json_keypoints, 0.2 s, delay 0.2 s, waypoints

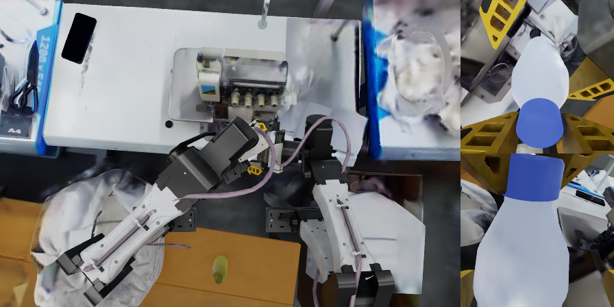R 226 -51 480, 16 95 -28, 94 -6 32, 94. L 204 -17 540, 20 -30 -93, -84 -54 0, 29. Camera 161 -9 1166, 7 1 -100, 0 -100 -1
{"right": {"points": [207.4, -165.0, 512.7, 172.8, -47.5, 461.3, 280.1, -54.9, 497.9]}, "left": {"points": [180.5, 20.0, 652.2, 183.2, -29.8, 540.3, 224.9, -3.2, 540.3]}}

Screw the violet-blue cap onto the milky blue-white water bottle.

{"right": {"points": [191.4, -220.4, 515.0, 163.7, -106.2, 453.4, 272.4, -120.2, 483.0]}, "left": {"points": [177.8, 25.1, 666.6, 197.0, -22.0, 557.5, 213.6, -10.9, 557.4]}}
